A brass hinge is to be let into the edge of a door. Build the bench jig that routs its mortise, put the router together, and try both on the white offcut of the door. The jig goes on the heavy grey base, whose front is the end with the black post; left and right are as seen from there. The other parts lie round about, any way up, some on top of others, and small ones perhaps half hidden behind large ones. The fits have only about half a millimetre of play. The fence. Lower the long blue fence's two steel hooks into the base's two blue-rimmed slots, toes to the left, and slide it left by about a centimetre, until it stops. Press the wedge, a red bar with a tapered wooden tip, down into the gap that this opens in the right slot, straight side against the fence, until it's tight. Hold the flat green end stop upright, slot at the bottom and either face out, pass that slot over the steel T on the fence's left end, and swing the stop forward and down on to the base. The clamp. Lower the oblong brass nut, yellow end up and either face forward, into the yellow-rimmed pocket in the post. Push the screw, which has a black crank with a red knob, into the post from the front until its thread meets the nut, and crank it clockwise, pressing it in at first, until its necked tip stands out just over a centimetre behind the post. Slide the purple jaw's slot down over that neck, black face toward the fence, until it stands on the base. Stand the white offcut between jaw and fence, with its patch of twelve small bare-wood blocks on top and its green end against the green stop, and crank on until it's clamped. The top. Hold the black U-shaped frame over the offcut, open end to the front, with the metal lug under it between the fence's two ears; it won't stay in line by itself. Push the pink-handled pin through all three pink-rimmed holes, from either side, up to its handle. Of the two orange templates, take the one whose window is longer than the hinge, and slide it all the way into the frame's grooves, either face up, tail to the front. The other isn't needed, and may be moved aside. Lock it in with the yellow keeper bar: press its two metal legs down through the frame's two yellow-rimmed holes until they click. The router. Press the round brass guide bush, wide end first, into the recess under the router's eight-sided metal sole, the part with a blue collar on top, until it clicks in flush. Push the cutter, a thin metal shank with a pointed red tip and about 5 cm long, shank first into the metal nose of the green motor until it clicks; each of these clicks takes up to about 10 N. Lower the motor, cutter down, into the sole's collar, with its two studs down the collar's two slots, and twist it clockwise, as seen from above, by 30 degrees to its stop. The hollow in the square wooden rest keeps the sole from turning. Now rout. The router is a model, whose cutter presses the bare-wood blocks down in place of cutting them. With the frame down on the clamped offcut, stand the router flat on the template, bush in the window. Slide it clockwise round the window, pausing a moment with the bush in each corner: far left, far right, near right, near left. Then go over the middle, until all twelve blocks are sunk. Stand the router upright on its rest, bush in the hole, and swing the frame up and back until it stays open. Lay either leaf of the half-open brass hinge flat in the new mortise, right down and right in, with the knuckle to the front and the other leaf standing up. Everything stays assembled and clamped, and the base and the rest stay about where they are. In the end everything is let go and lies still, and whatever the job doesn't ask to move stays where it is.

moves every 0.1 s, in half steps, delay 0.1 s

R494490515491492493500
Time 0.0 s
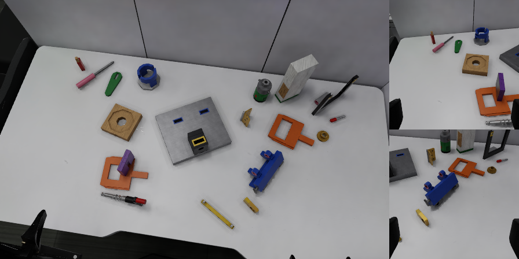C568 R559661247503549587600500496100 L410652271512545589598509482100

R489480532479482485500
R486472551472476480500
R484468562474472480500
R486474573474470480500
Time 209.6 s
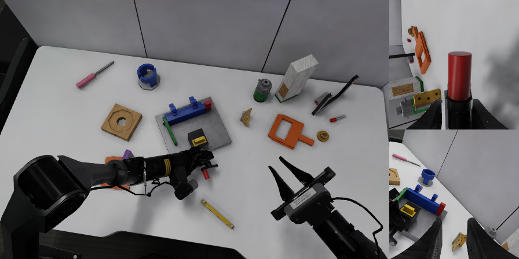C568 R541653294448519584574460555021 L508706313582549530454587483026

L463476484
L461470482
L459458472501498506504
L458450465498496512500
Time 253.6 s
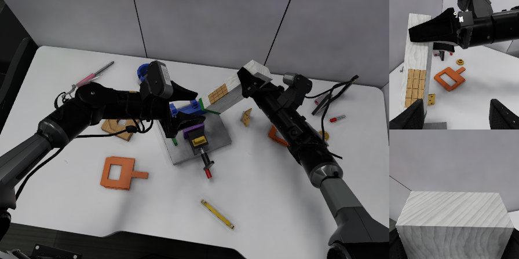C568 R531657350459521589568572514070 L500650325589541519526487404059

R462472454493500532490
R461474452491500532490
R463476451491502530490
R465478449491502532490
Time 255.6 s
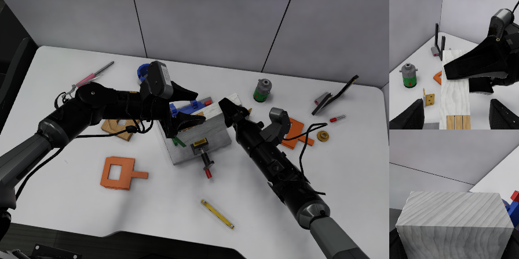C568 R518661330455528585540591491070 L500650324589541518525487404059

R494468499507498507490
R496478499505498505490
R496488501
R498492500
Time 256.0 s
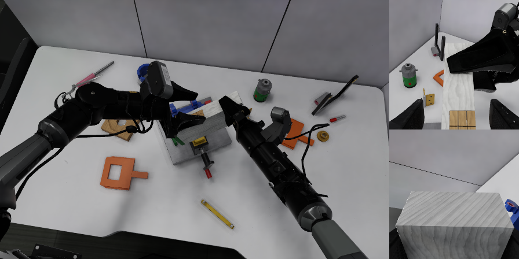C568 R518658329454525585537593493070 L500650324589541518525487404059

R498496502
hold
hold
hold
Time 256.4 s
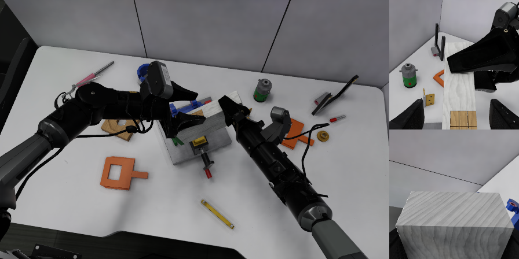C568 R517658329454524585537593494070 L500650324589541518525487404059

hold
hold
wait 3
L514506500
L526510500498502498500
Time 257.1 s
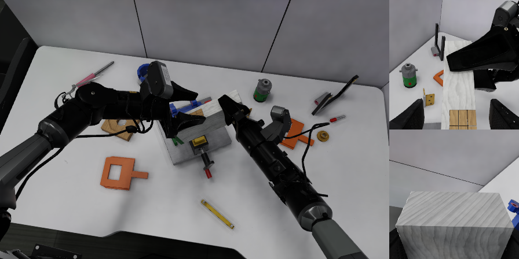C568 R517657329453524585537593495070 L500650324589541518525487404059

L525510502
L521512507
L518510511
L518508511
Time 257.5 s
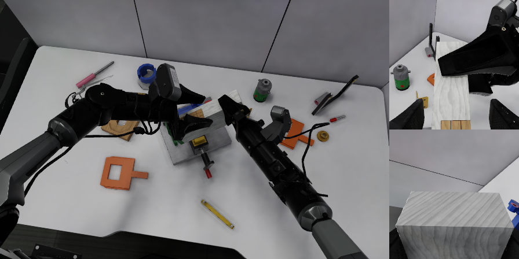C568 R517657329453524585537593495070 L505652323590540515523485404059

L516508511
L512506510
L510506512
L512506512
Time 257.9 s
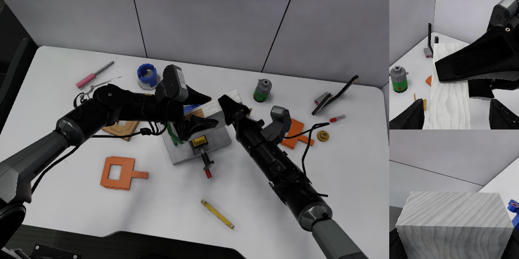C568 R517657329453524585537593495070 L508653324590540515522485404059

L510506512
L506504511
L504502510
L502502510
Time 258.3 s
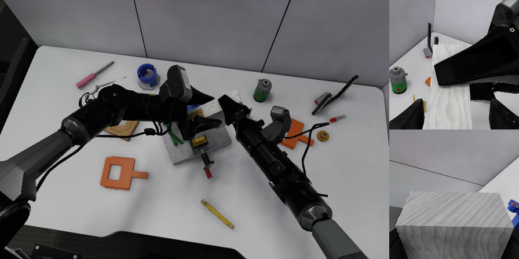C568 R517657329453524585537593494070 L509654324590540515522485404059

L500502510
L498500511
L497500509
L498500511
L499500508
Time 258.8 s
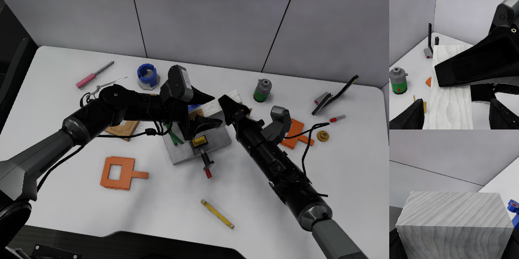C568 R517657329454524585537593494070 L510654324590540515523485404059

L499500504
hold
hold
L500500500500500500460
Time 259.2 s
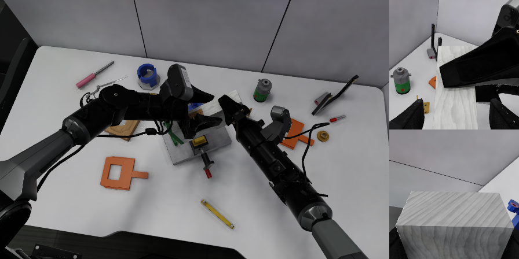C568 R517657329454524585537593494070 L510654325590541517524486404059

L500500500500500500460
L500500500500500500460
L500500498500502500467
L500500498500500500466
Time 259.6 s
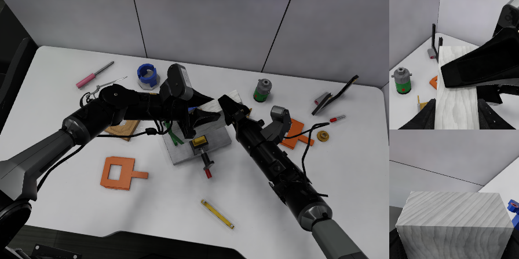C568 R517657329453524585537593494070 L509654326590541517525486404035

L500500498500500500466
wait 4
R500500500500500500514
R502500500500500500512
R502500500500500500510
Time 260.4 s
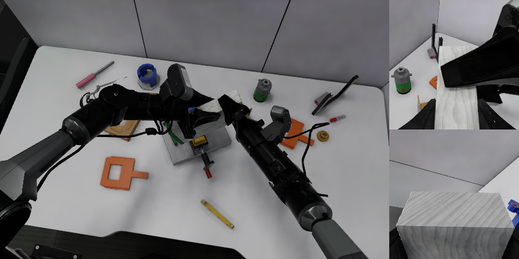C568 R517657330453523585536593494076 L509654325590541517525486404035

R502506498 L502496500
R499504496 L502496500
R499504496 L502496500
R513502480
R524498463
R537496453499504492500
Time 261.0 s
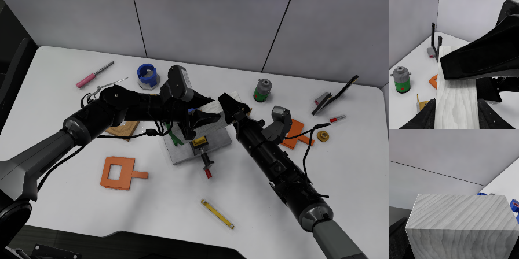C568 R518656328454523585536593495081 L510655325590541517524486404035

R545496452500508490500 L497496505
R552502461499514480500 L500520524500498512490
R560510470495520470500 L506544546500498522490
R552516481493520473500 L508548545500496524490
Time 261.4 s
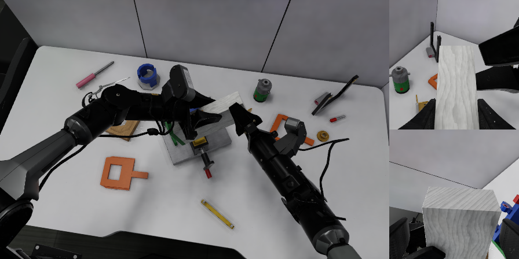C568 R524653322458524588542590496081 L510656326589543516524487404035

R553532477487520470500 L504554550500494526490
R556546468481518469500 L503550556502492526490
R549546465481514469500 L505538554504492524490
R543552454477510469500 L502540559506490523490
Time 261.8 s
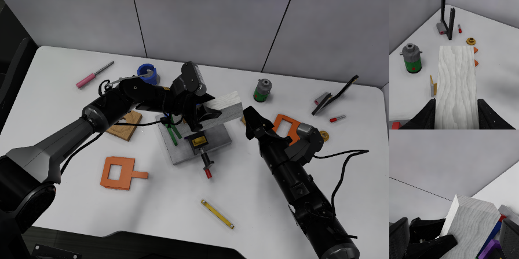C568 R533652319472530591555583489081 L511667334580557517528490404035

R539556443472508468500 L500542563508488525490
R535556441471506470500 L500536559510488523490
R523560431467498471500 L498534551509490517490
R514562427465492475500 L499526541508490511490
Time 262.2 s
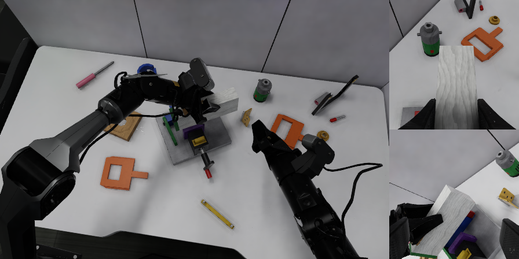C568 R539656311481542589567572480081 L510677343570568521533496406035

R510560427466490479500 L502518536510492509490
R505550448473490486500 L502502526509494503490
R494544454478488491500 L505496517508496501490
R493540457481488493500 L504492513508496499490
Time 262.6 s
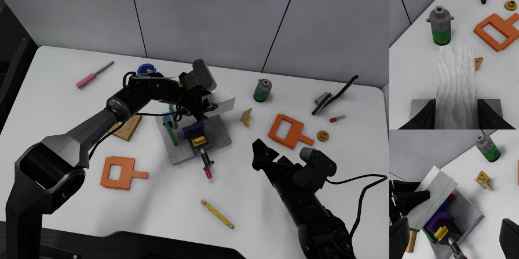C568 R540660302482554582574562476081 L510683346565572524536499407035

R493538457481488493500 L506492513508496497490
R493538461481490495500 L504494512508498497490
R494536465483490495500 L504496510506498497490
R494534466483492495500 L503496508
